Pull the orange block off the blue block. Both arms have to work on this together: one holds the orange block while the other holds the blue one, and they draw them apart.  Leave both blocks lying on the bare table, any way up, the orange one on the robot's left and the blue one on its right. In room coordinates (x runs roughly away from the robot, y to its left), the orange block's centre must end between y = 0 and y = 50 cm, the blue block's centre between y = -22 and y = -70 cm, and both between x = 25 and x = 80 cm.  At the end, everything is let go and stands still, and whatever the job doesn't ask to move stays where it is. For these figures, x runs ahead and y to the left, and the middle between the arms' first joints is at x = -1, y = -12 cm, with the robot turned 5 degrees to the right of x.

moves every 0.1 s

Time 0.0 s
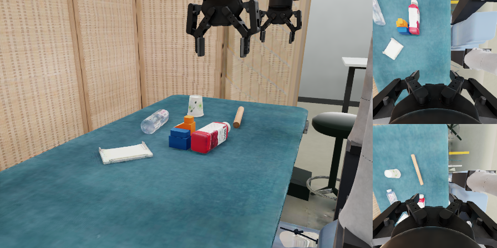C518 R575517517499600502588502453085e681433460 L518517408502600502588499453085e620432350

L498504508500495500500
L496508516500491500500
L493514529500484500500
L491521540500479499500
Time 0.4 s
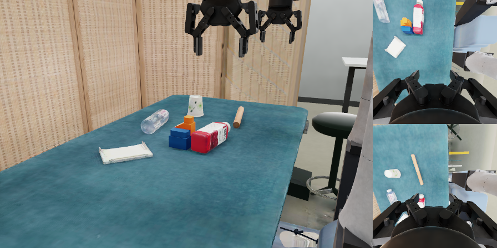C518 R575517517499600502588502453085e681433460 L517518412500600502592501461085e619432352

L491522537499482498500
L489525539499480497500
L487525541499478497500
L487520535500481497500
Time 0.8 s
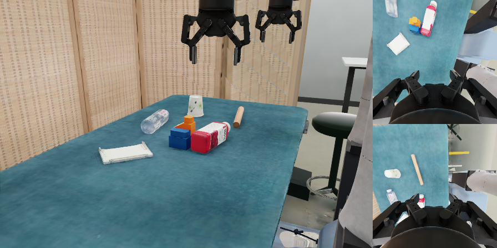C518 R575517517499600502588502453085e681433460 L516524422499600501598501479085e612428358

L487521538500480497500
L486522541500478497500
L488519535500481497500
L488521539500480497500
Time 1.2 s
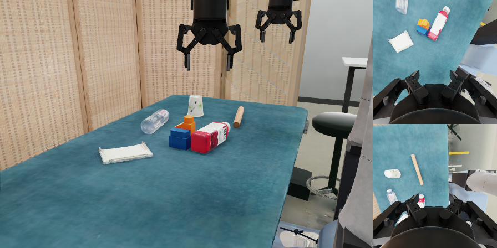C518 R575517517499600502588502453085e681433460 L513528431499600501600501495085e605426364

L487523541501478497500
L488520536501481498500
L488522539501480497500
L488524542500478497500
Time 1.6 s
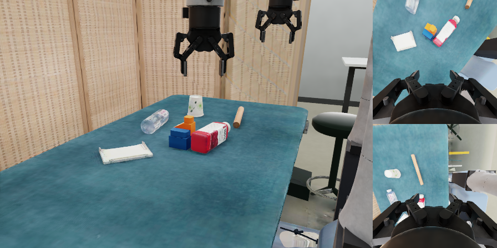C518 R575517517499600502588502453085e681433460 L510533441498600501599501516085e596425370

L489521536500481497500
L488523539500480498500
L486524541500478498500
L486521534499481499500
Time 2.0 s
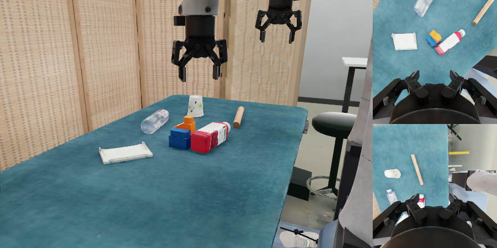C518 R575517517499600502588502453085e681433460 L509537452499600502593500536085e587425376

L485523536499481499500
L484524539499479499500
L485521533499482499500
L485524537498481499500
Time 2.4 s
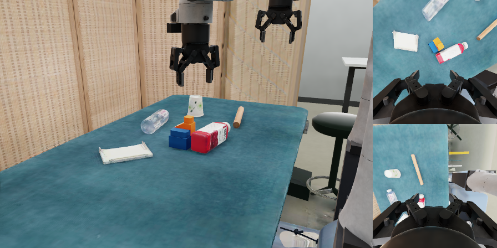C518 R575517517499600502588502453085e681433460 L506542462499600502585500553085e578427382

L485527540498479499500
L487524535499482500500
L488528539499481499500
L488530539499480499500
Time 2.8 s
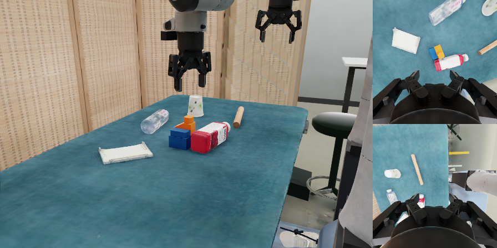C518 R575517517499600502588502453085e681433460 L503547469499600501575500567085e570429387

L489527534499483500500
L490530531499484500500
L491530525499485500500
L491530520499486500500
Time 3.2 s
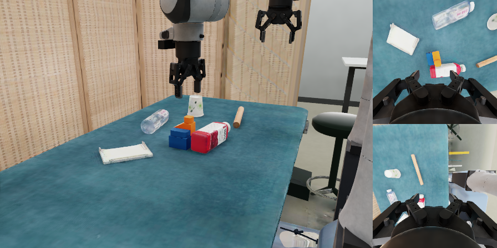C518 R575517517499600502588502453085e681433460 L501554478500600501561499580085e561434393

L491527517499487500500
L492522514499490501500
L493519511498492501500
L495517508498493501500
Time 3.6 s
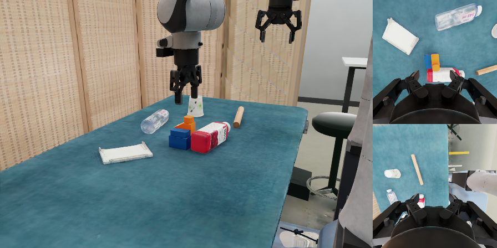C518 R575517517499600502588502453085e681433460 L500559481501600500553499585085e558436396

L495517506499494501500
L496517504499494501500
L495518504499494501500
L496518503499494501500
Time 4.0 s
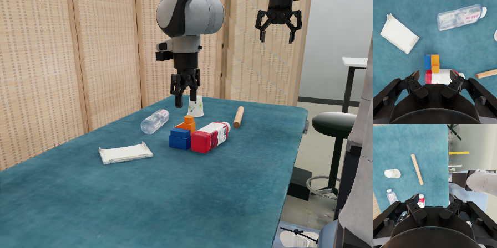C518 R575517517499600502588502453085e681433460 L500562482501600500548499588085e556437397

L496515503499496501500
L497512503499497502500
L497509503
L497508503
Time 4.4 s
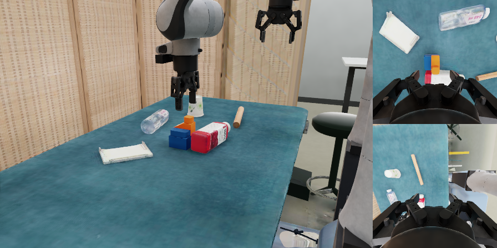C518 R575517517499600502588502453085e681433460 L500563482501600501546499589085e556438398

L498507503
L497507502
L498507502
L498506502
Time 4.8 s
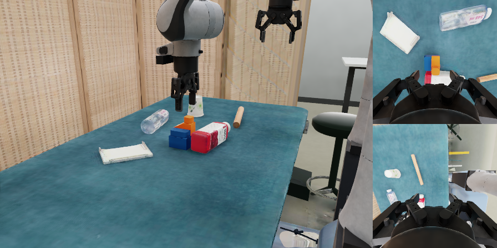C518 R575517517499600502588502453085e681433460 L500564482499600500545501589085e555438398

L498503502
L498501502
L499499501
hold
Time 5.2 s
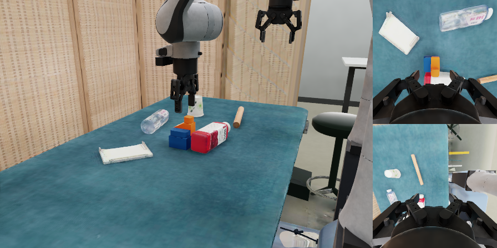C518 R575517517499600502588502453085e681433460 L499565483499600500545501589085e555439399

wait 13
L501509499
L502518499499501499500
L502526500
L501531501
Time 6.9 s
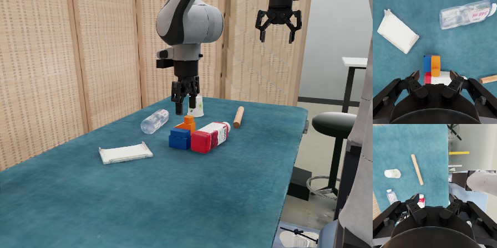C518 R575517517499600502588502453085e681433460 L500568482500600498546502589085e554440400

L499530503
L498526504
L497518504
L496511504
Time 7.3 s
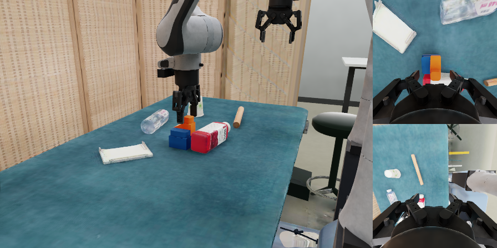C518 R575517517499600502588502453085e681433460 L501574482501600498546502589085e552442402

L496506504
L495504504
L496504504
L498504503
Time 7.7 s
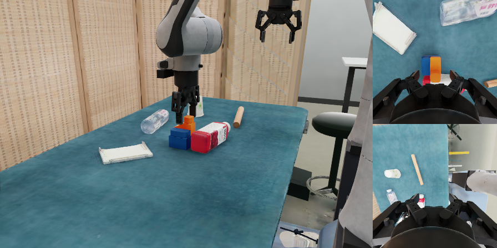C518 R575517517499600502588502453085e681433460 L500575482500600499546501589085e551443402

L499504502500500500460
L499502502500500500460
L499501502500500500460
L499499502500500500460
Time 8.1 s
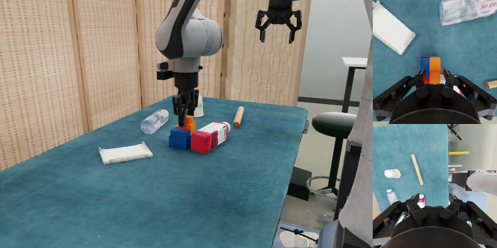C518 R575517517499600502588502453085e681433460 L500576483500600499546501589048e551443403

L499499501500500500460
L500499500500500500460
L500499499500500500467
L501500499500500500470
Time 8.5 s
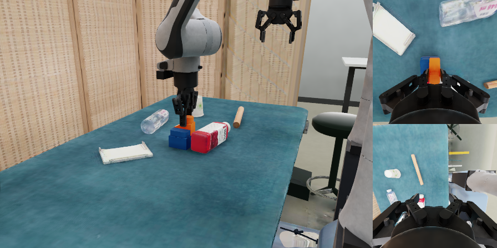C518 R575517517499600502588502453085e681433460 L500576483500600499546501589030e551443403

L501500499500500500470
L501500499500500500470
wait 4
R493503493498502502500 L500488499
R486507487495503504500 L499475499
R477511478492506507500 L499460499
R471517471490508508500 L499447499501501499490
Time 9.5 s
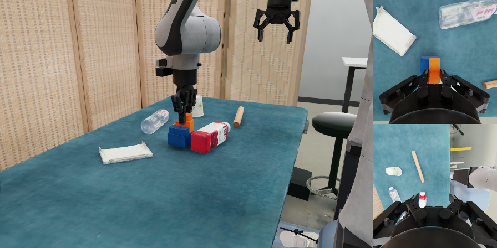C518 R571517514494600498587504451085e681433461 L498572484499600499546501589030e552442402

R471520471489508507500 L501442498
R469524469488508507500 L505445496506505493490
R467525467487509508500 L508452493510509489490
R471522472489509507500 L508464491510510488490
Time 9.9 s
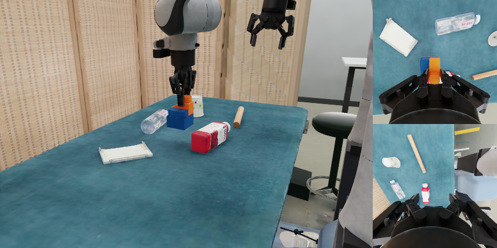C518 R563521505485598489583507444085e679432464 L498558485502600504548495587030e556438397

R470523471489509507500 L508470485511511488490
R469523470488509507500 L511473482512511487490
R472520473489508506500 L514476483512510488490
R471522472488509506500 L516476479513511488490
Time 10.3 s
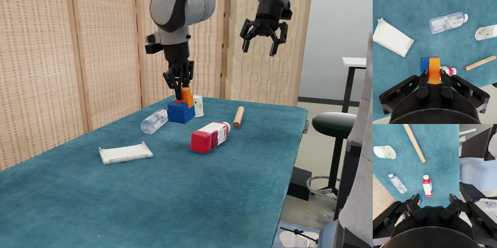C518 R554525497475595480578507438085e676430468 L498552482514598514554480582030e557435392

R469523471488510507500 L518475476514512488490
R472521475489509506500 L519477477512511489490
R472523473489509506500 L519480474513511489490
R470523472488509507500 L521482473514511488490
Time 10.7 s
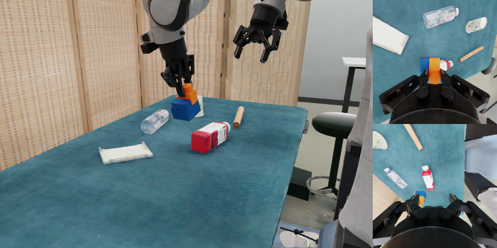C518 R546529489466590473572507431085e672428472 L500548476527594523558465573030e559433388

R474521476489507506500 L520484477513511490490
R473524476489507507500 L520486475514511490490
R471525476489507507500 L521487475516511489490
R474524480491507506500 L520487479515510490490
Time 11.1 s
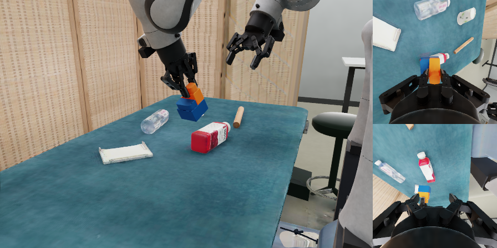C518 R538533480455582465566505425085e665426477 L504547469539587530560451563030e559432385

R475526481492506505500 L518488479514509490490
R475524484493506504500 L517488481513509491490
R475521487494505505500 L516487484513508492490
R476519490495505504500 L514488487512507493490
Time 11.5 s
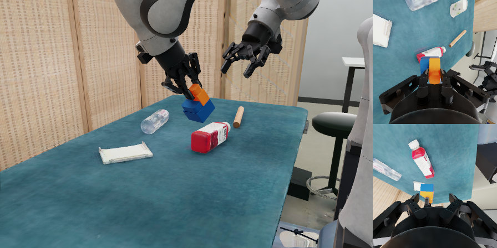C518 R532538474448576461562502421085e656425480 L506546463549581534560441554030e558432383

R480517494497504503500 L512489490511505495490
R483516496497503502500 L511489493510504495490
R485515498498503501500 L510489495510504496490
R487514499498503501500 L510489495509504496490
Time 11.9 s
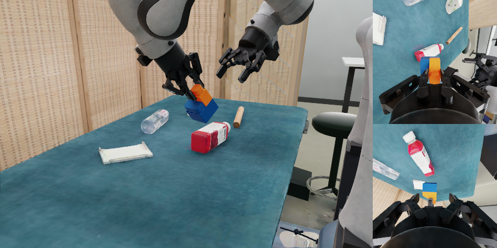C518 R529540472445573460560501420085e650424480 L508546460553577535560437549030e558432382

R487514499498503501500 L509490496509503496490
R488514498498502501500 L509490496509503496490
R488514498498502501500 L509491496510503496490
R490513498 L508491497509503497490
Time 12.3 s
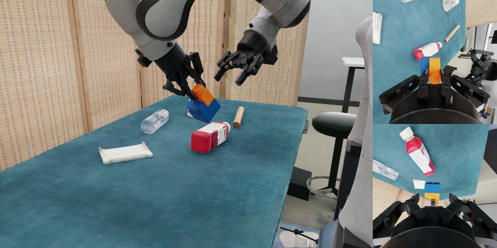C518 R527542471443571460558500418085e646424480 L509545458556575536559434546030e558432381

R491511499 L507492499508502497490
R493509500 L506491501507501498490
R494507500 L505491503507501498490
R495506500 L505491503507501498490
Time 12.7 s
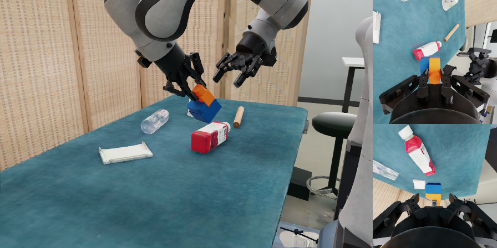C518 R526543471443571460558500418085e644425480 L509545458557574537559433545030e558432381

R495506500 L505491503507501498490
R496506500 L504493502505501499490
R497505500 L503495500503500500490
R498503500 L503497500
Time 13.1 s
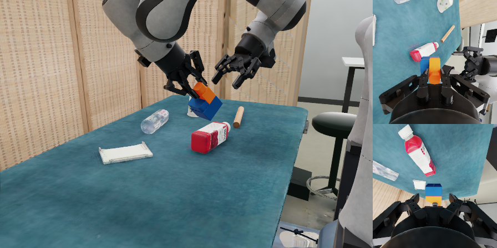C518 R525545471443571460557500418085e642425480 L510544458558571540558430541030e557432381

L503497500
L503498500
R501498499 L502498499
R501498499
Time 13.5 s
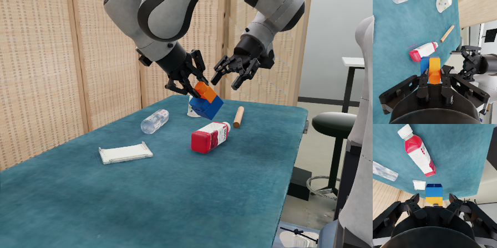C518 R525545471443571460557499418085e641425480 L511543459558571540558430541030e558432380

R501498499
R501498500
R501498500
R501498500 L499501501
R501498500 L499501501
R501498500 L499501501
R501498500 L499501501
R501498500 L499501501
R501498500 L499501501
R501498500 L499501501
R501498500 L499501501
R501498500 L499501501
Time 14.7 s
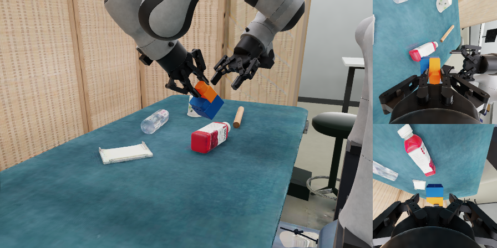C518 R525545471443571459557499418085e641425480 L511543458558571540559430541030e559431380

L499501501
L499501501
R502501500
R502501500
R502502500
R497507497
R492512494
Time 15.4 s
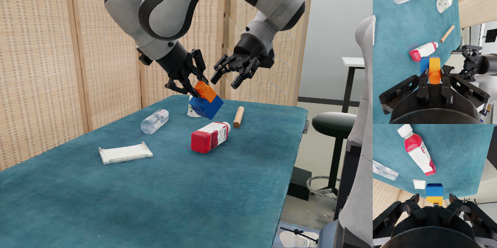C518 R524544471442571459557499418085e641425480 L511543458557572540559430541030e559431380

R487518491
R482524489
R477529487
R473532487
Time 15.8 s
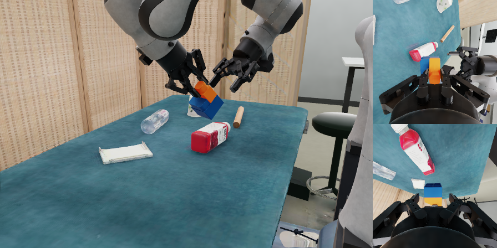C518 R523547468441569458557499418085e638425479 L511543458557572540559430541030e559431380

R471534487
R471534487
R473532488
R475529489
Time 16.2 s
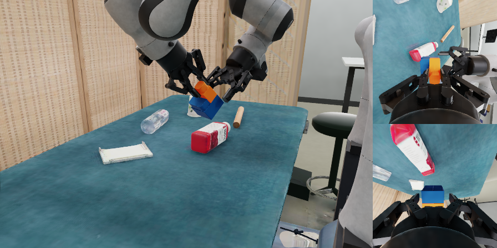C518 R518553465442570458557499418085e628427477 L511543458557572540558430541030e559431380

R480523493
R485517495
R489512497
R491509498
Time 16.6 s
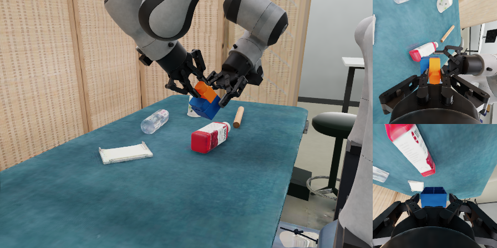C518 R515556464442570459557499418085e623428476 L511543458557571540558430541030e559431380

R492508498
R493508498
R493509498
R495508498
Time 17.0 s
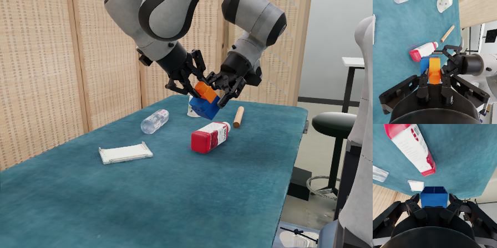C518 R514557463442570459557499418085e622429475 L511543458557571540558430541030e559431380

R497507499501500499460
R499504500501500500460
R500500501501501500460
R501497502501501500460
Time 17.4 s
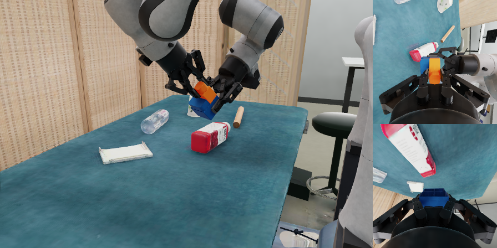C518 R513559463443571459558499418061e619430475 L510543458557572540558430541030e559431380

R501496502501501500460
R502497502501501500460
R502497501501501500460
R502497501
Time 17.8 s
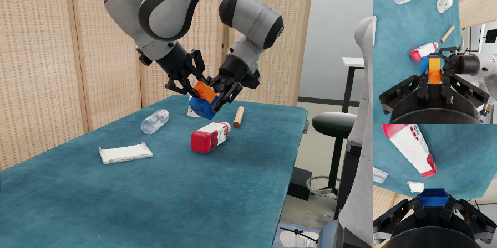C518 R513559463443571460557500418061e619430475 L510543458557572540559430541030e559431380

R502497501
R502497500
R501497500
R503499501 L498497498
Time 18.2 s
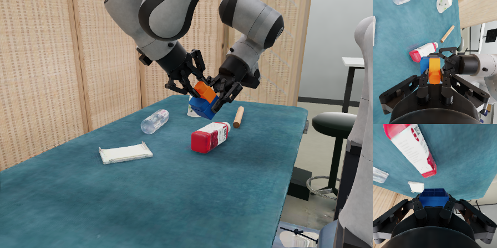C518 R513559463443572460557500418061e620430475 L510543459557572540559430541030e559432380

R504500501 L496494496
R506503503 L492490493
R508506504 L490487491
R510508504 L489486490
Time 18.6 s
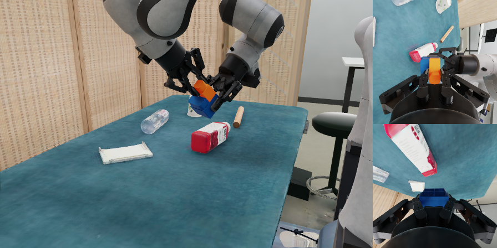C518 R512558463441571461556500417061e620430475 L510542459558571540559430540030e559432380

R511511505 L488486489
R513514506 L487486488
R514515506 L486486487
R511513505 L488488488
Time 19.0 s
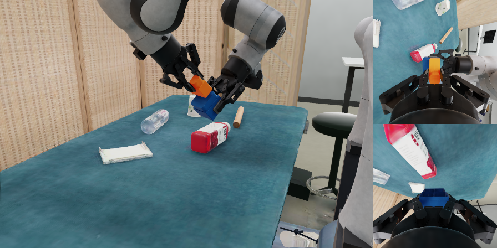C518 R515560464442572461556501417061e620430475 L507539458557571541558429541030e558432380

R507510505 L492490488
R504508505 L495493489
R503506505 L497495489
R502506504 L499497489
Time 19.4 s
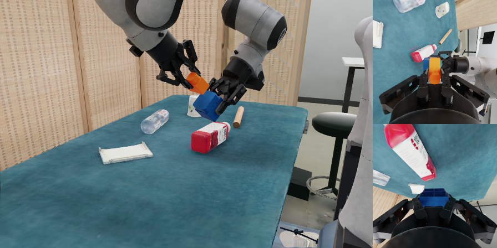C518 R516561464442572462556501417061e620430475 L505537457557570542557429541030e558432379

R502505504 L499499489
R502505504 L500499489
R502505504 L500499489
R501505503 L500499490
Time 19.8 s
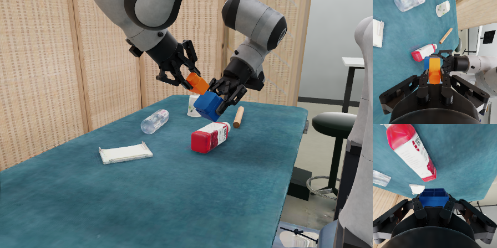C518 R516561465442572462556501417061e620430475 L505537456558571541557429541030e558432379

R500504501 L500498493
R499503499 L500498496
R499503498 L501498499
R499502498 L502498500
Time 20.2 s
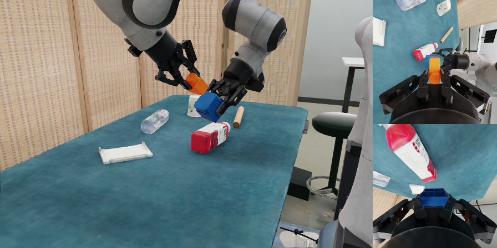C518 R517562465442571460557500418061e620430475 L504537455558571540558430541030e558431379

R499501499 L502499500
hold
L502501500
L502502500
L502502500
L502502500
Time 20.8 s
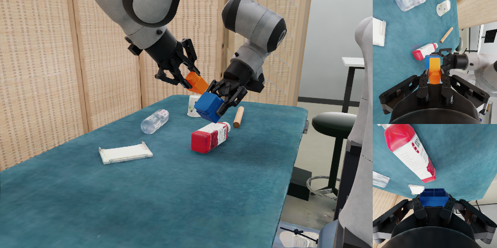C518 R517562465442571460557500418061e620430475 L505536454557571540558430541030e559431379

L502501500
hold
hold
hold
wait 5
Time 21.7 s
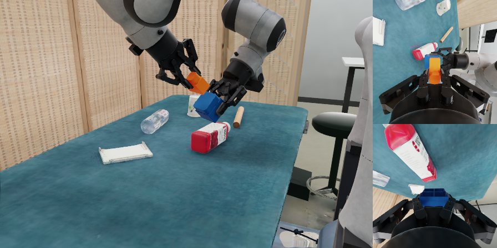C518 R516562465442571460557500418061e620430475 L505536454558571540558430541030e559431379

hold
R498500511502500496490 L496503492498500503490
R496500523504500493490 L492505484496500507490
R493498537507501489490 L488507473493500511490
R490497547509502487490 L486506465492500513490
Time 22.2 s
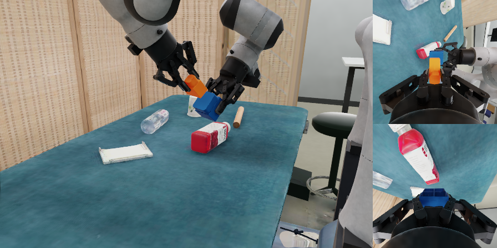C518 R516562471449577462560500420061e619430476 L503538450553576536563436543030e561430378

R490497548509503487490 L487505463491499513490
R490497549510504487490 L487506462491499514490
R490498549510504487490 L487508461490499515490
R491499547510503487490 L487509463491499514490
